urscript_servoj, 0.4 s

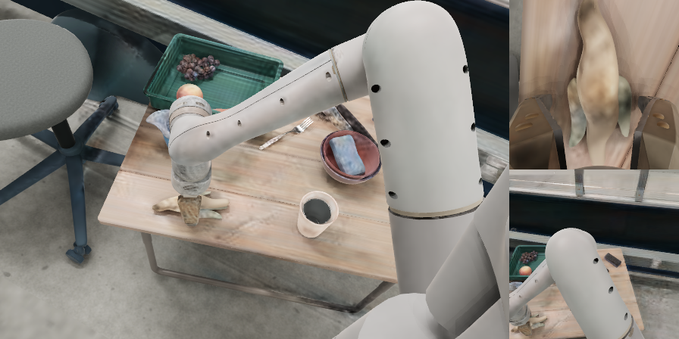R joints 33 47 56 98 -45 59 3, 385 303 20, 0 0 -100, 97 24 0, 103. Camera -64 182 859, 57 -1 -82, 16 -98 12
servoj([0.5749, 0.8288, 0.9774, 1.7029, -0.7882, 1.0349, 0.0527])
rq_move(80)

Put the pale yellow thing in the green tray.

servoj([0.5734, 0.8326, 0.9740, 1.7021, -0.7856, 1.0335, 0.0474])
rq_move(204)
